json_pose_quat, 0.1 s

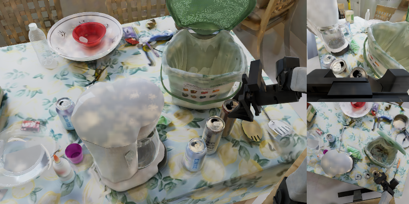R 288 -176 153, 75 40 -54, 49 -87 3, 53. Camera 79 373 866, 45 -43 -79, -69 -72 0
{"arm": {"position": [0.288, -0.176, 0.153], "rotation": [0.109, -0.847, -0.226, -0.469], "gripper": 0.053}}

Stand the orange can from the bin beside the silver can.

{"arm": {"position": [0.285, -0.166, 0.141], "rotation": [0.122, -0.846, -0.227, -0.467], "gripper": 0.047}}
